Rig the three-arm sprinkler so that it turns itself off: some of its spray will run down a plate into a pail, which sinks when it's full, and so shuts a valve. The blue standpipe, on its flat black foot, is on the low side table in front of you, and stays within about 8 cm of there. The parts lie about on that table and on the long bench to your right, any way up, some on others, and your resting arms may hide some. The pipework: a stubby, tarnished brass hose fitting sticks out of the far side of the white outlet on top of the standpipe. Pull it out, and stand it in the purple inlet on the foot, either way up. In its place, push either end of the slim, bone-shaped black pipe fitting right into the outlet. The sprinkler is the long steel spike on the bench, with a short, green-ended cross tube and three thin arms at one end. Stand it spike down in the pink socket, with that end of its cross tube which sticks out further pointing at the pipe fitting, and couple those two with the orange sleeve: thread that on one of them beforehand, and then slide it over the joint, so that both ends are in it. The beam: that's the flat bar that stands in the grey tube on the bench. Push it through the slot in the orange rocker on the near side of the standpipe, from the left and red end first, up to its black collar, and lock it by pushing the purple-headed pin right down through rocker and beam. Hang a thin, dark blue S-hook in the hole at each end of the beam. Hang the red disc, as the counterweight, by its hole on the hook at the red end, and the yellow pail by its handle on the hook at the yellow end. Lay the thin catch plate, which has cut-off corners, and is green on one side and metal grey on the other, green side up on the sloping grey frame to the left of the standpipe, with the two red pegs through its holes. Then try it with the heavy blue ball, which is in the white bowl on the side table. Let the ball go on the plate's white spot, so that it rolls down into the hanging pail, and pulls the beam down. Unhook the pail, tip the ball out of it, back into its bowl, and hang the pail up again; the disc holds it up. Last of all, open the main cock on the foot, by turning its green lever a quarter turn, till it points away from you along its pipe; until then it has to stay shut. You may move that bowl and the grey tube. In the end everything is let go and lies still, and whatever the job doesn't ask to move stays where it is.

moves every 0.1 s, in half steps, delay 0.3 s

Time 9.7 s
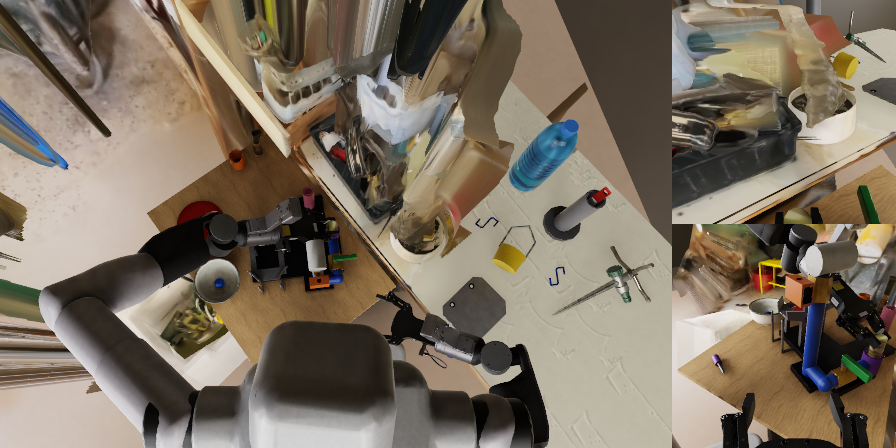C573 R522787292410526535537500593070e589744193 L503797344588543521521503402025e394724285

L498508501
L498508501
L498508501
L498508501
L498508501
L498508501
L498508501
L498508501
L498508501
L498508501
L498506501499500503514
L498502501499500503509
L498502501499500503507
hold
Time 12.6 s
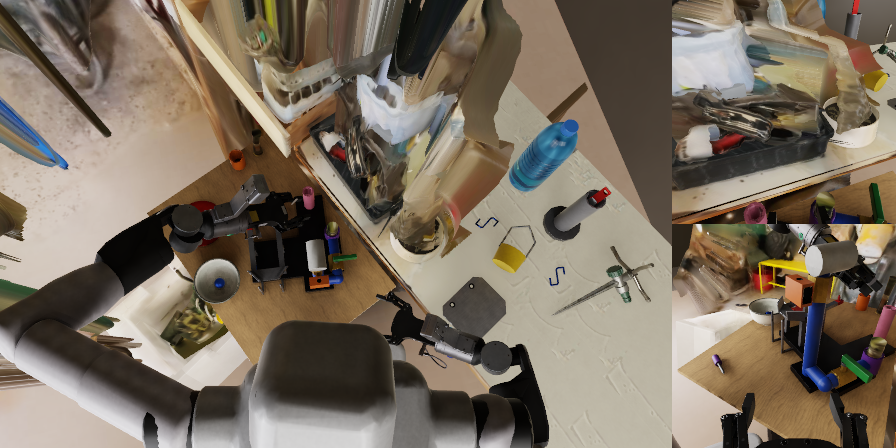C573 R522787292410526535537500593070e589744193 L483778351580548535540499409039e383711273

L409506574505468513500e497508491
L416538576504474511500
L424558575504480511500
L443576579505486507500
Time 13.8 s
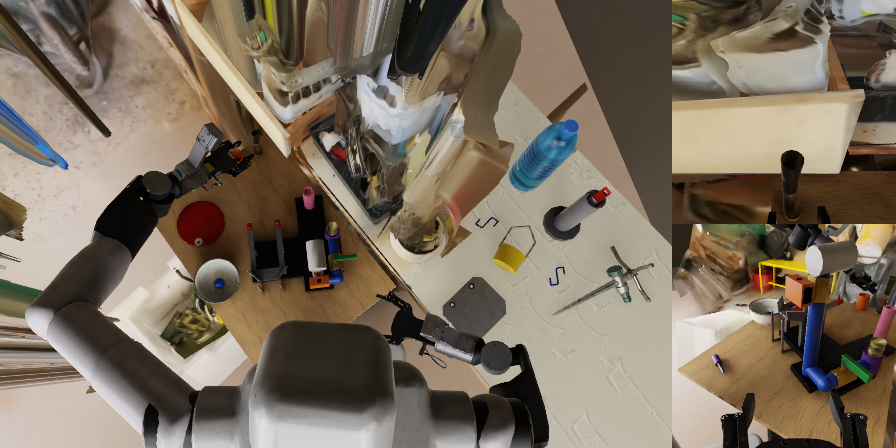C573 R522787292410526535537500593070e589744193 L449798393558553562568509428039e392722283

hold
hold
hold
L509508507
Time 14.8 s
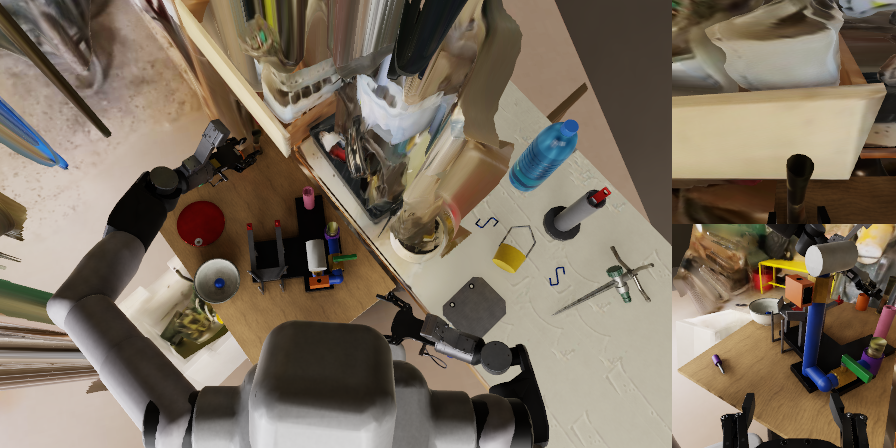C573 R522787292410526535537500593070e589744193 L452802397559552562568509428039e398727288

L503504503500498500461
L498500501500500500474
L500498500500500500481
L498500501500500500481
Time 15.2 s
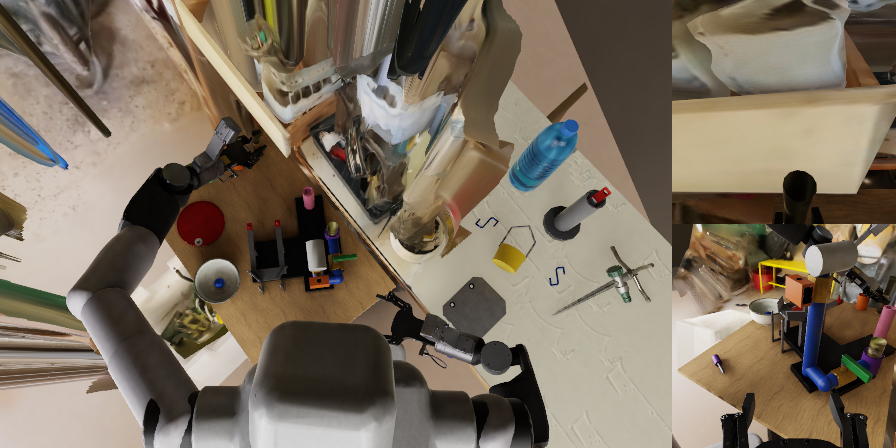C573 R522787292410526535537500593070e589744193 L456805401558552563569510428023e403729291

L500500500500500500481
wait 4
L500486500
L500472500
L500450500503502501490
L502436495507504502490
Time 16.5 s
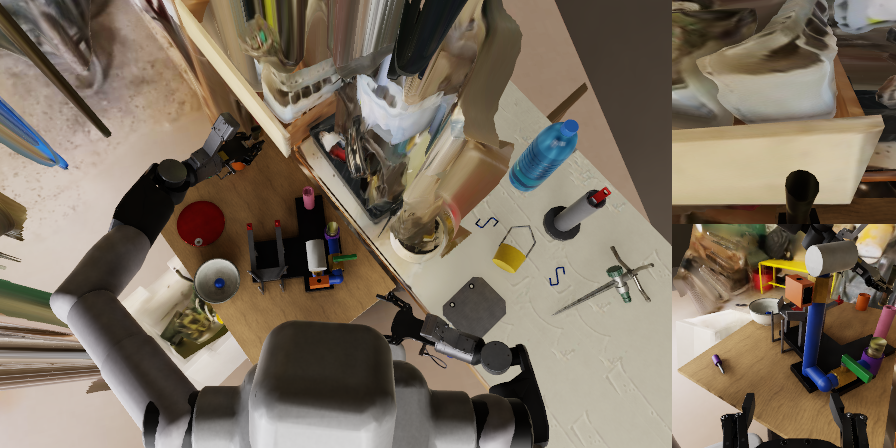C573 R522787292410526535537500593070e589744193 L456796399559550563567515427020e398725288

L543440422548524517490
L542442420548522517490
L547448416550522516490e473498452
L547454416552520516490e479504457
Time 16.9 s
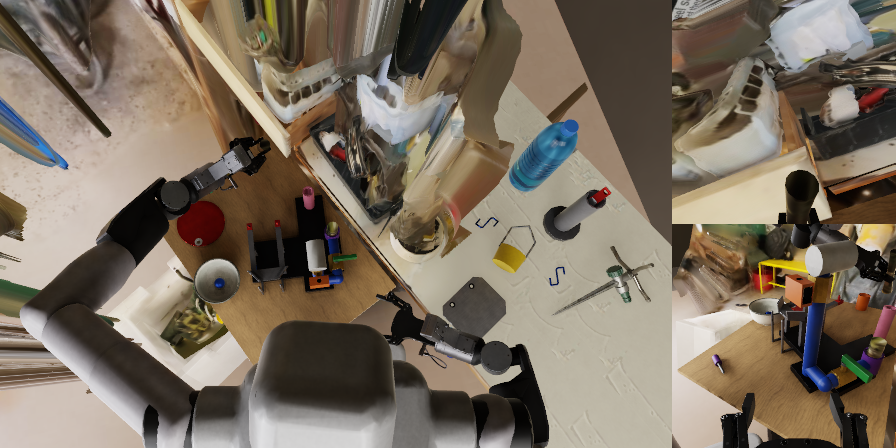C573 R522787292410526535537500593070e589744193 L463783388564538567551545426020e390720281

L550460417551516512490
L550462419552514509490
L552470423553510507490
L551474427553508505490
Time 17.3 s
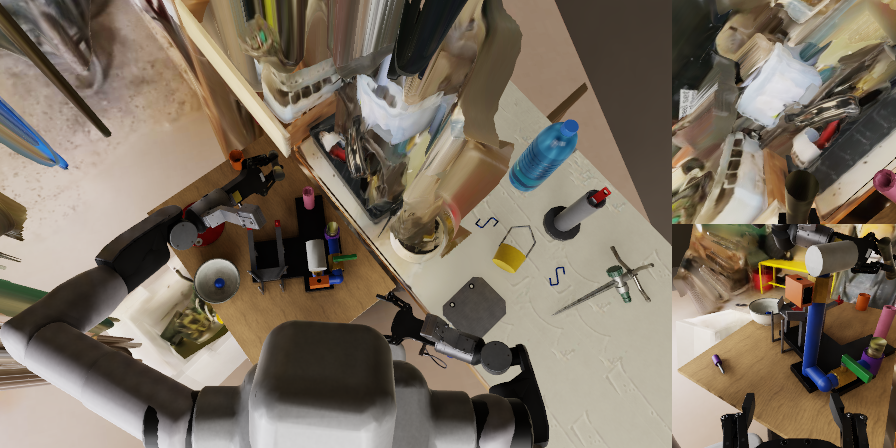C573 R522787292410526535537500593070e589744193 L472772372570519568532577445020e384719273

L555480434551508501490
L554480441552506499490
L543492453540504499490
L531498462529502498490
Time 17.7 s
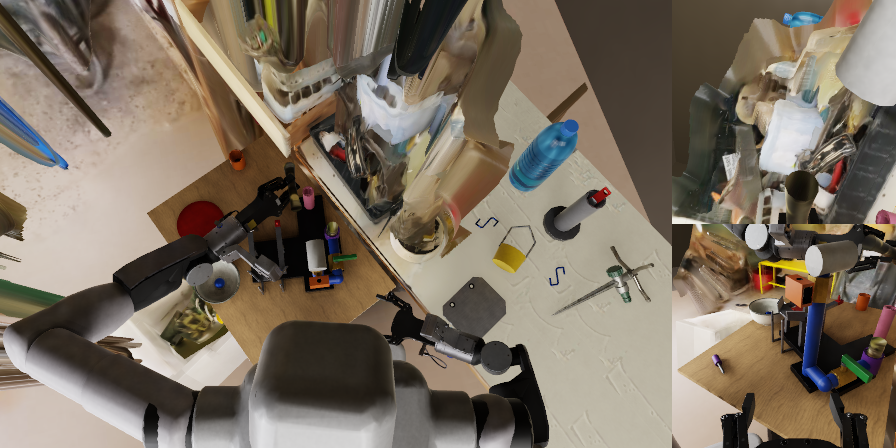C573 R522787292410526535537500593070e589744193 L483763357575495566525595479020e385722271

L519500468517500500490
L508504470
L502502480e495506485
L500502494e498508488
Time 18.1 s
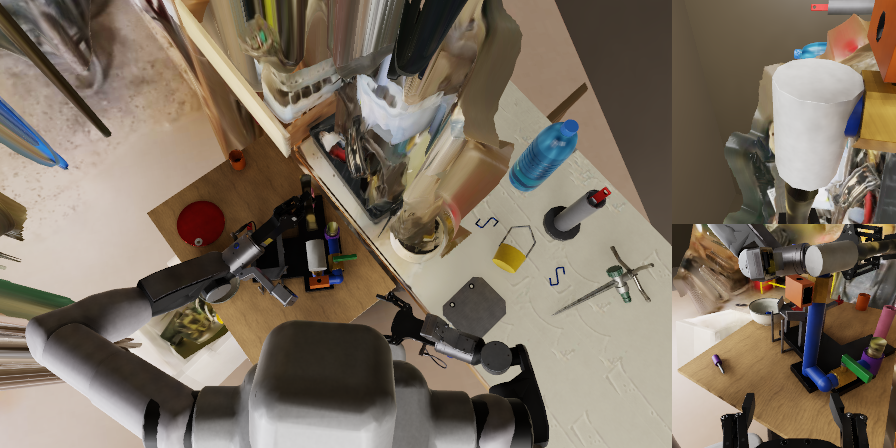C573 R522787292410526535537500593070e589744193 L491760348576476560525597506020e388728273

hold
hold
hold
hold
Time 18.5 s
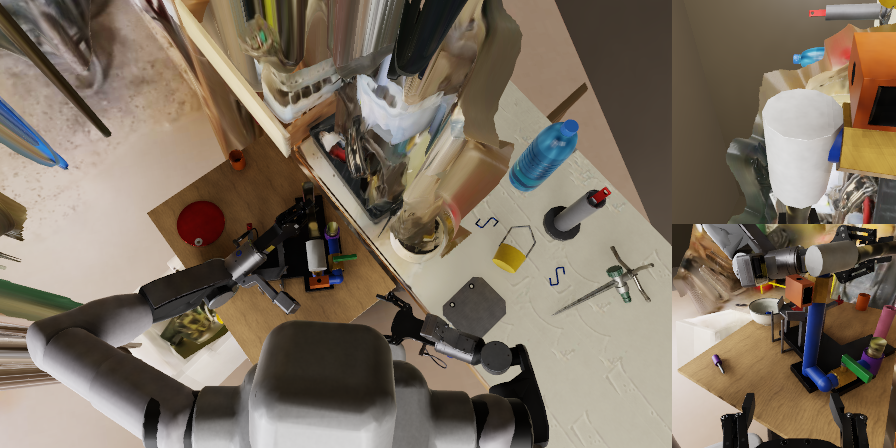C573 R522787292410526535537500593070e589744193 L492761345576476560525597507020e388730271

L502502499497504499490
L502502499497508497490
L501502502497508499490
L503500503497508499490
L503500497
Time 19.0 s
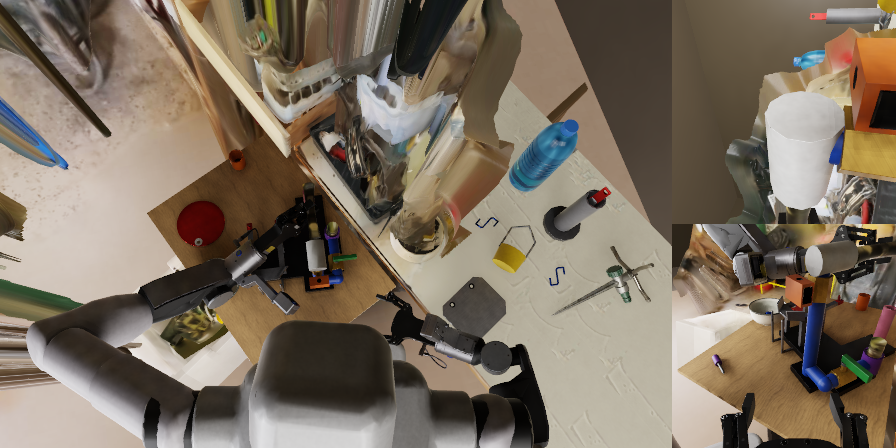C573 R522787292410526535537500593070e589744193 L492761344577476559526596505020e388730271

L501500491
L502500487
L502500487
L501500491
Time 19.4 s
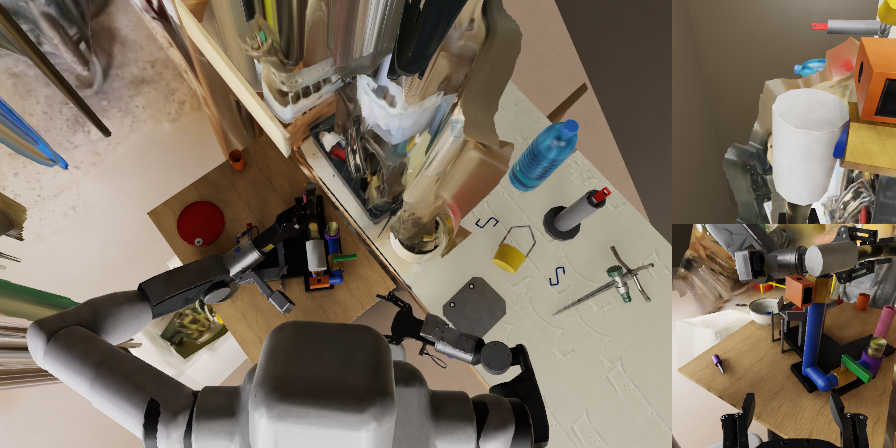C573 R522787292410526535537500593070e589744193 L492761344580476555527596502020e388729272

hold
hold
hold
L499500492
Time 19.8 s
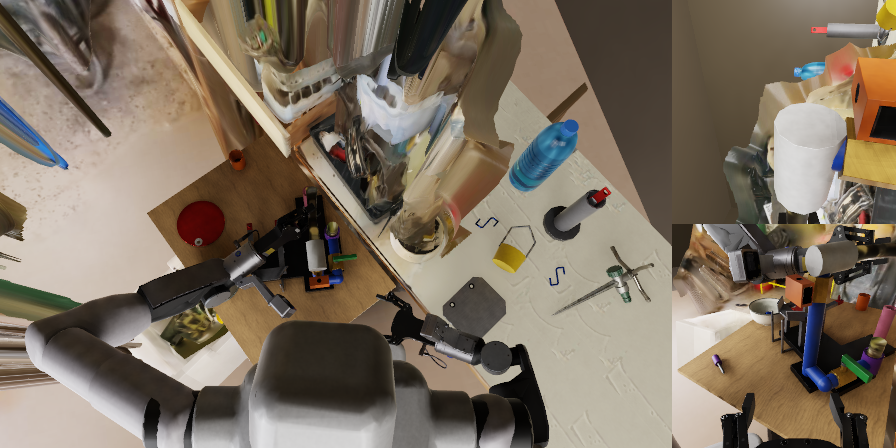C573 R522787292410526535537500593070e589744193 L493761342580476555527596502020e388729271

L500500483
L503502478503500501490
L504502475
L504502480
L503502484
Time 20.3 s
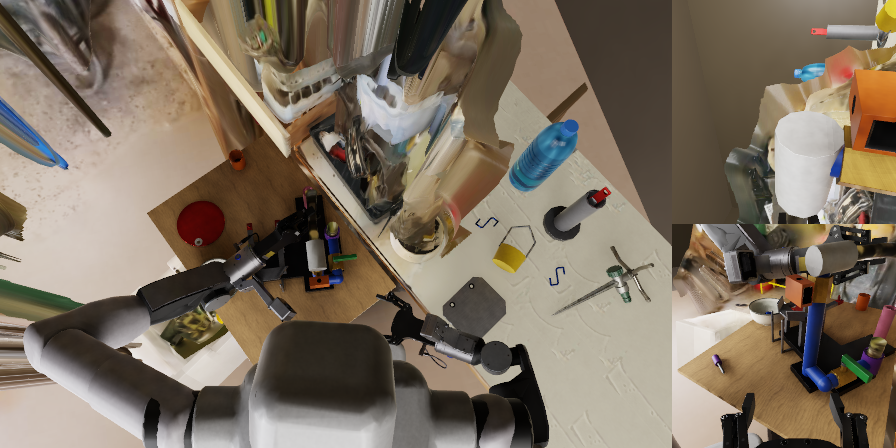C573 R522787292410526535537500593070e589744193 L493761340580476555527596503020e387729270

L501502491
L499502498
L500500500
hold
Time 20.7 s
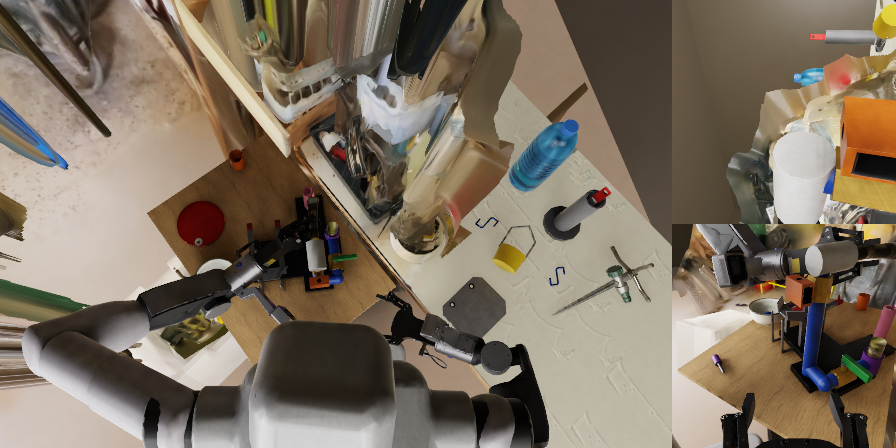C573 R522787292410526535537500593070e589744193 L494761336580476555527596504020e387729269

L499500498
L501502496
L501502496
L501500496
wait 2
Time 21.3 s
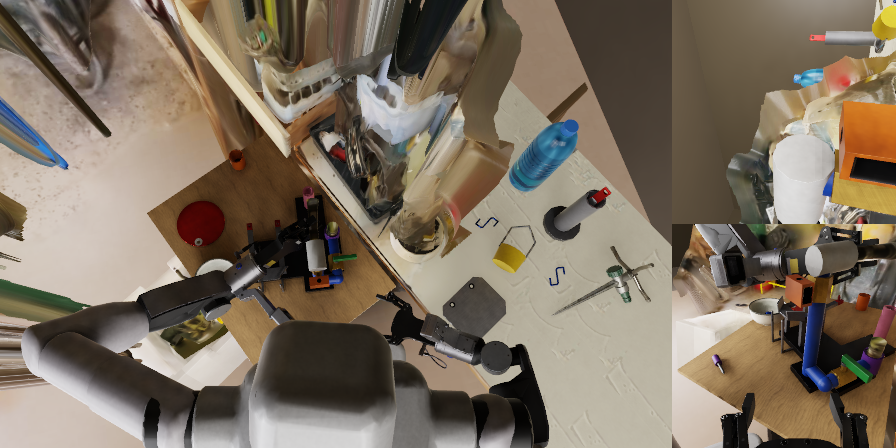C573 R522787292410526535537500593070e589744193 L494761336580476555527596504020e387729269

hold
hold
L501502497500502500531
L501502497500502500531
L500500500500500500526
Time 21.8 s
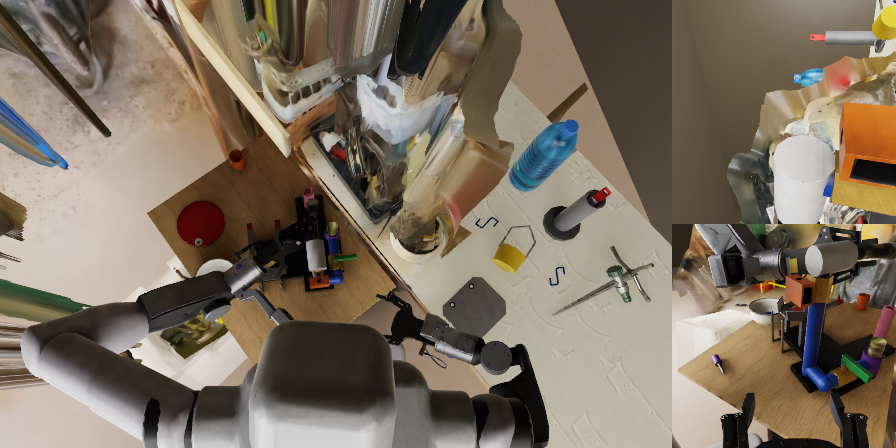C573 R522787292410526535537500593070e589744193 L493761336580476555526596504020e386729269

L499500503500498500507
hold
hold
L499500504
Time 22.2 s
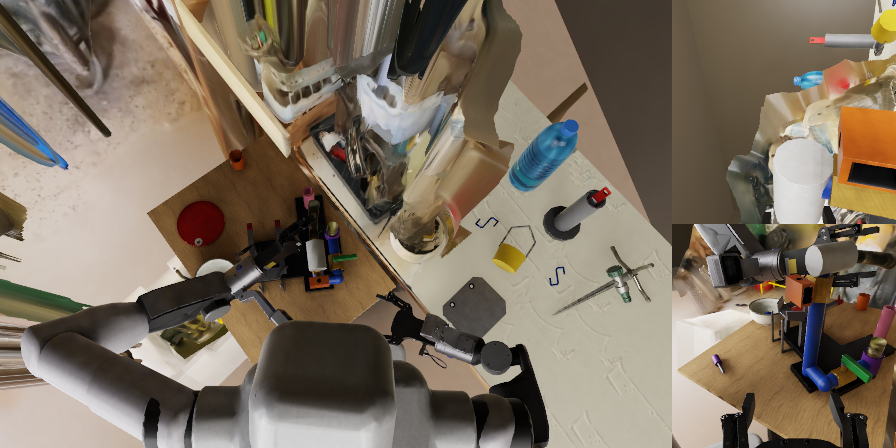C573 R522787292410526535537500593070e589744193 L494761335580476555527596504049e386729269

L499500504
hold
L488504496
L476506487
L455510482497498499500
L442510478493496498500
L427498498485488494500
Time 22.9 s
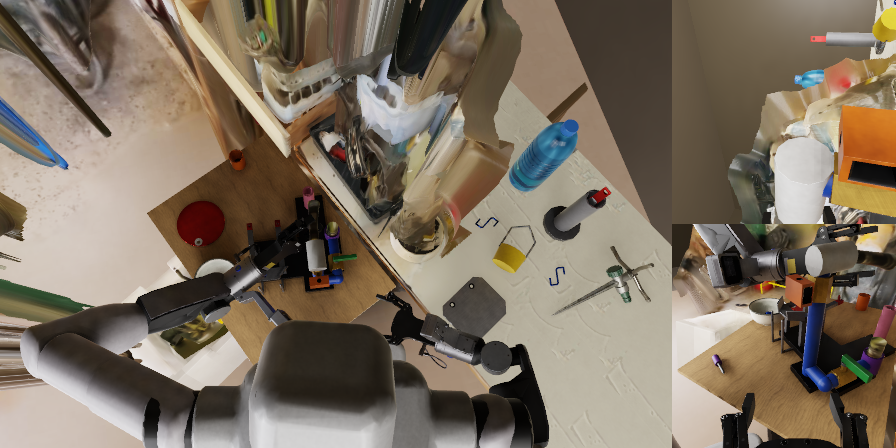C573 R522787292410526535537500593070e589744193 L492761334580475555527596504049e386728268

L417482518477482489500
L404466535471476483500
L393458546466472480500
L395454558464472476500
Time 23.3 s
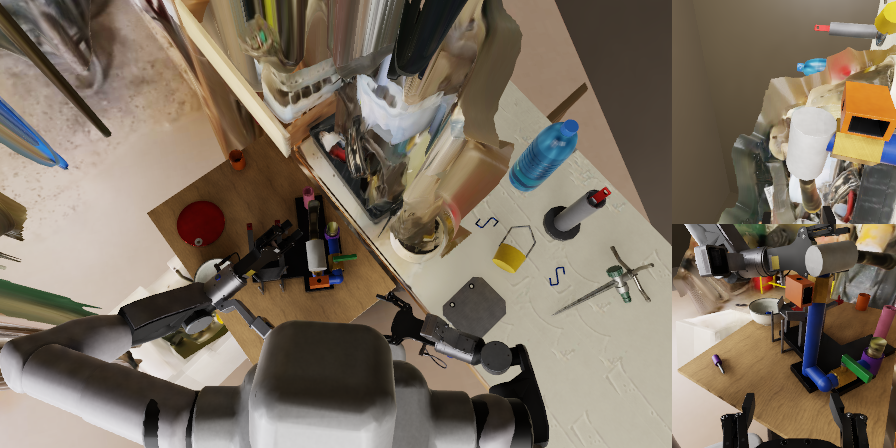C573 R522787292410526535537500593070e589744193 L480762333575477562530595498049e381722262

L401448568464472475500
L419454577464474470500
L433460581463474466500
L452482580465474466500
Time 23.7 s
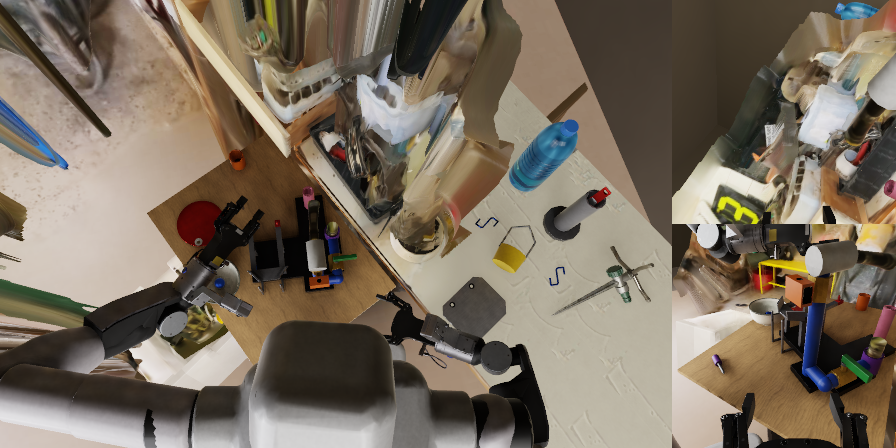C573 R522787292410526535537500593070e589744193 L458755344557486581548586481049e377712253

L464496580467474465500
L481528574467476465500
L489546572467476465500
L494578563465474466500
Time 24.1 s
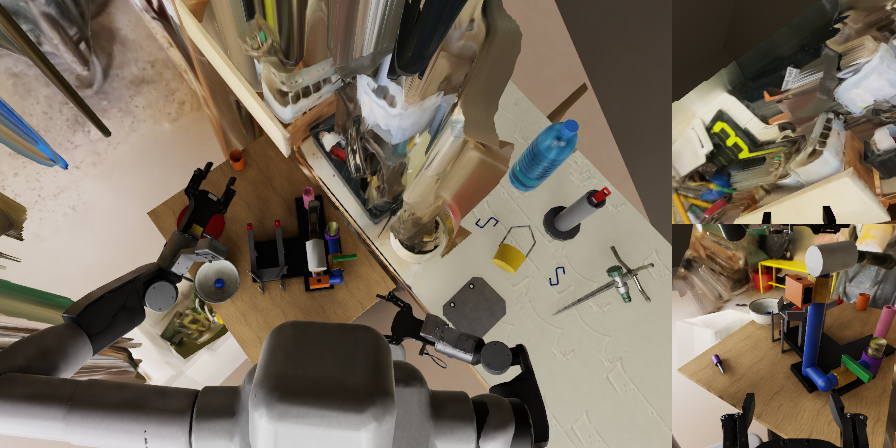C573 R522787292410526535537500593070e589744193 L444751360537501593572563471049e376707251

L497592558465472468500e528570550
L501610546466472469500e534576543
L500622538469472471500
L502630529471476476500
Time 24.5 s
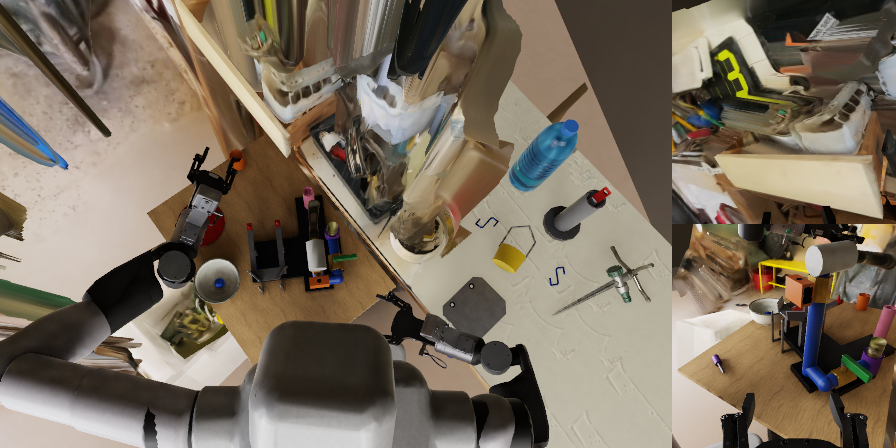C573 R522787292410526535537500593070e589744193 L441764374520519596590534474049e379715260

L500626523471478478500
L498610518475480483500
L499594515480484486500
L500564511486488490500e528538507
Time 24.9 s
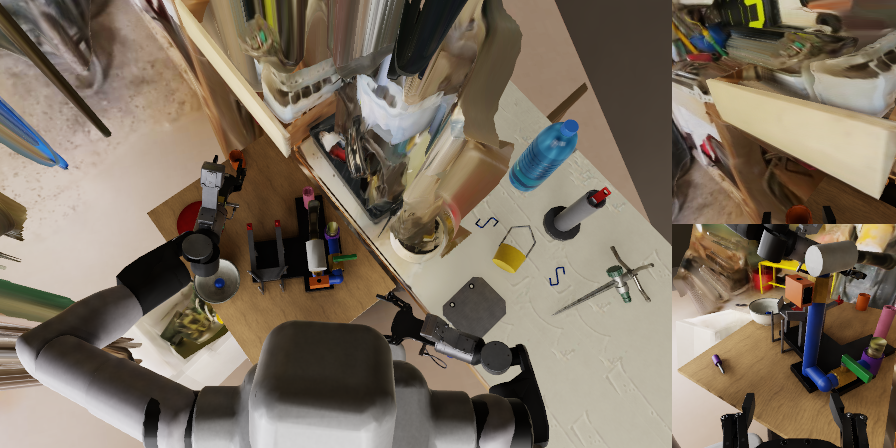C573 R522787292410526535537500593070e589744193 L441790381508538592599511487049e387729268

L498538507492492494500e519528500
L499516503
L498506501
hold
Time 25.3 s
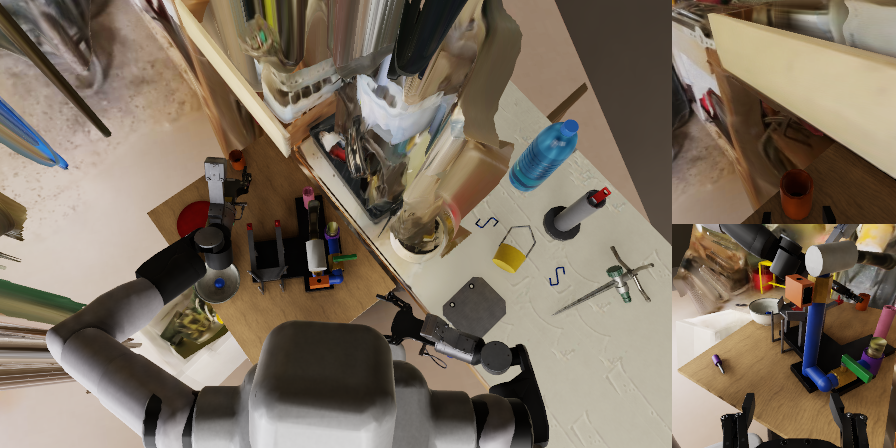C573 R522787292410526535537500593070e589744193 L441806383502549587600501497049e393737272

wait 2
L500506513
L502512523
L503516533
L504518541
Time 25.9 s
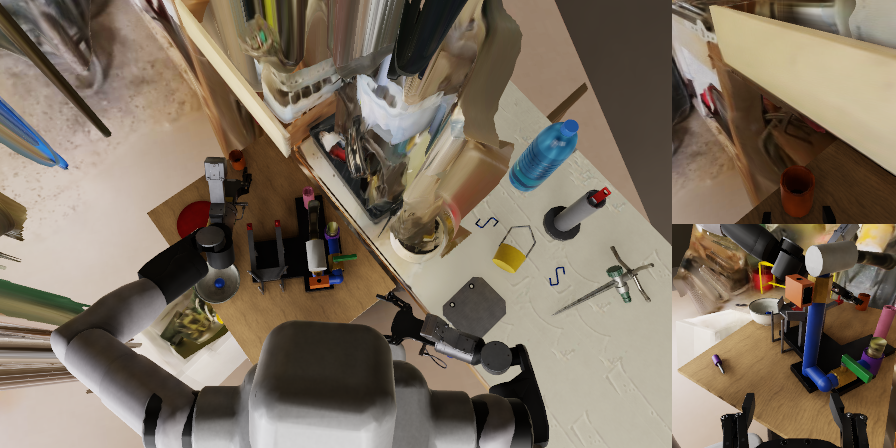C573 R522787292410526535537500593070e589744193 L441808384502550586600500498049e395739272

L502516537
L502512531
L500506519501500502460
L501500508501500502460
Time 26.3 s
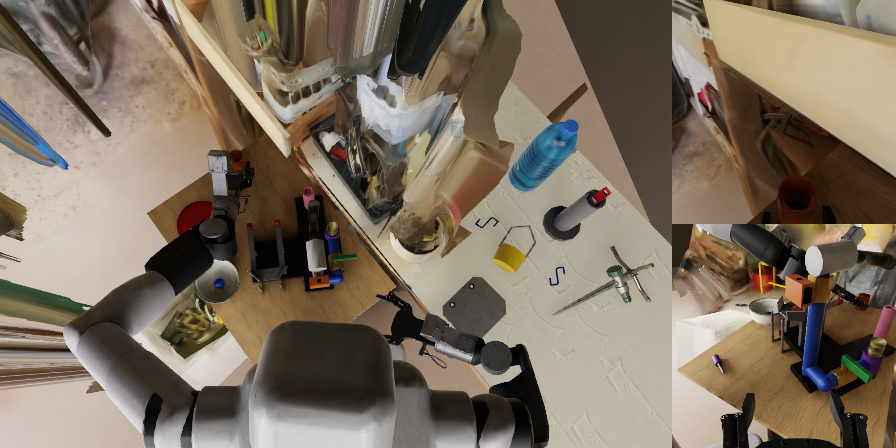C573 R522787292410526535537500593070e589744193 L441812390502551586600499498049e399741276

L501498502500500500463
L501498502500500500464
L499498503500500500464
L501498502500500500464
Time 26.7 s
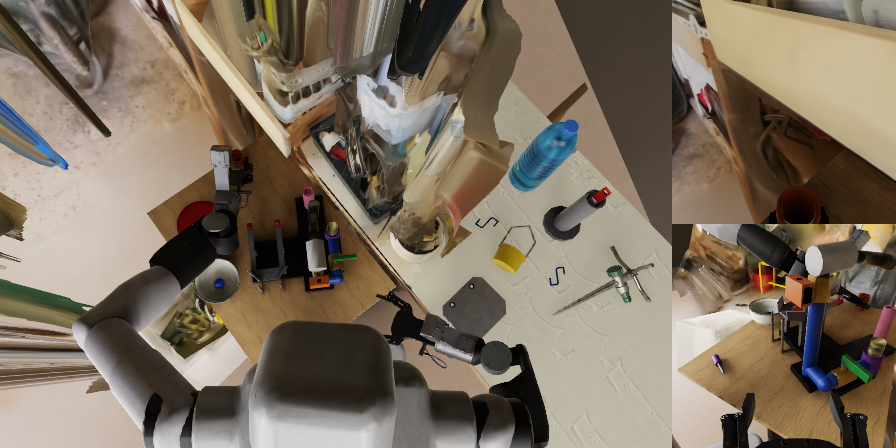C573 R522787292410526535537500593070e589744193 L442813393502550586600500498037e401742278

L500498500
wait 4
L498486501
L499474503
L498446507505502502490
L499426509510504503490
L496408514520510510490
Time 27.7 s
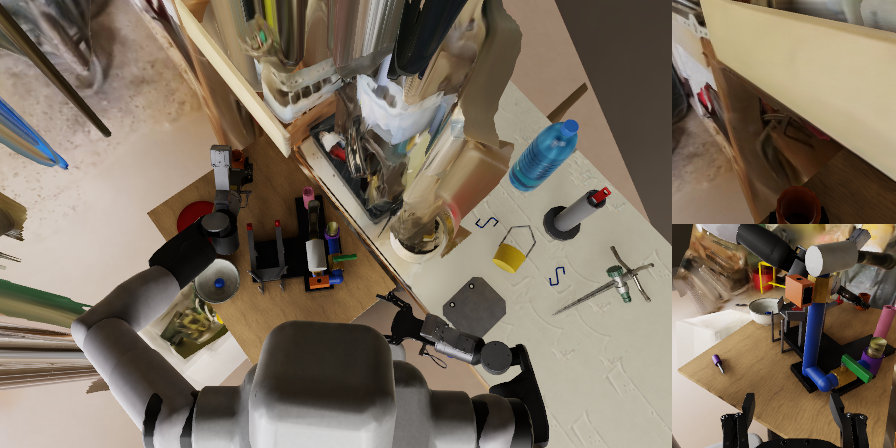C573 R522787292410526535537500593070e589744193 L442812393502551586600500498037e400741277

L495402517529514517490
L501392510536520524490
L511382502539524527490
L523380488540526529490e469476473
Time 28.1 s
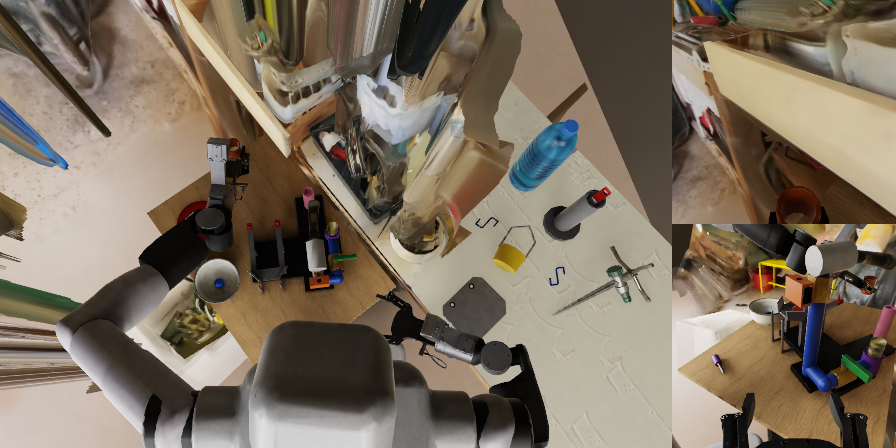C573 R522787292410526535537500593070e589744193 L441797395504542591600506493037e395737276

L534382476538528531490e471476470
L546398461536530530490
L554406454534530531490
L562424447533532533490
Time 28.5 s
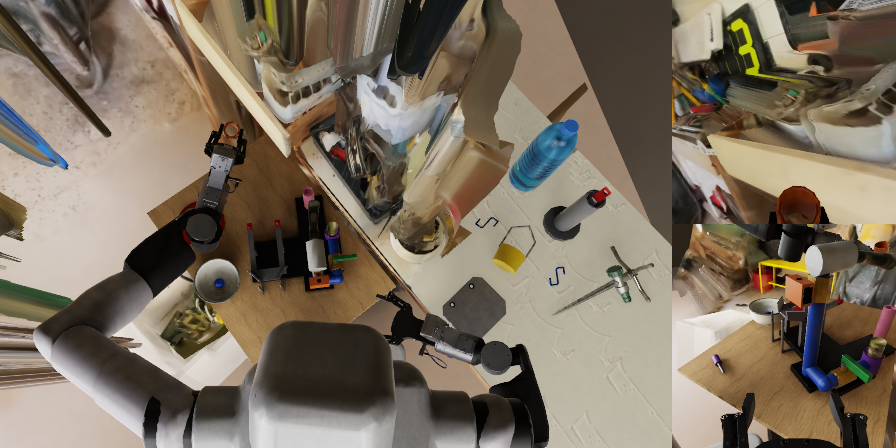C573 R522787292410526535537500593070e589744193 L445772394515516598593531481037e390731272

L568432445535532532490
L573456441535532532490
L576470440535532532490
L578496443532532531490
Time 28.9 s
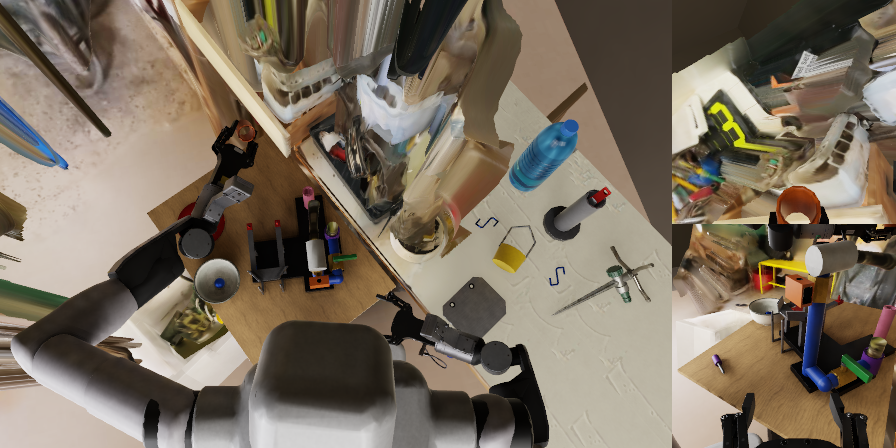C573 R522787292410526535537500593070e589744193 L457754384535497594577558473037e385726268

L577510448533532529490
L577534454535532528490e523534517
L575550459535532528490e531544523
L562568472531526523490
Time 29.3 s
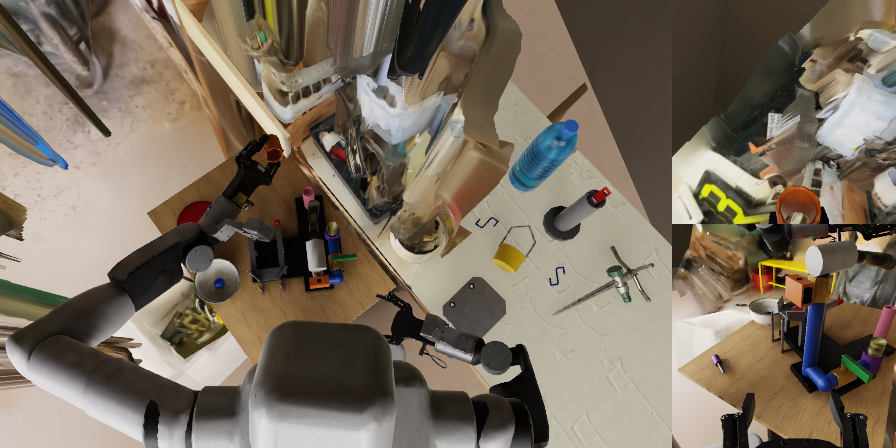C573 R522787292410526535537500593070e589744193 L473749372559486580553581476037e385725268

L555572481529524517490
L541562484522518514490
L530548488514512510490
L516522484506506506490
